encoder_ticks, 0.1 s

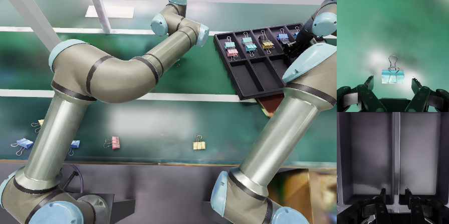R joints 58 -34 46 -102 -91 -44, 780 -630 64, 0 0 -100, -23 97 0, 43. L joints 59 -31 45 -104 -90 -57, 795 -8 36, 0 0 -100, -45 89 0, 79. Camera 79 19 748, 44 0 -90, 2 -100 1
2709,1658,2568,887,1017,1548,43,2721,1691,2558,865,1022,1402,79

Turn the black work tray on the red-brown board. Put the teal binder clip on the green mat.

2709,1667,2581,866,1017,1548,39,2721,1703,2570,841,1022,1401,76
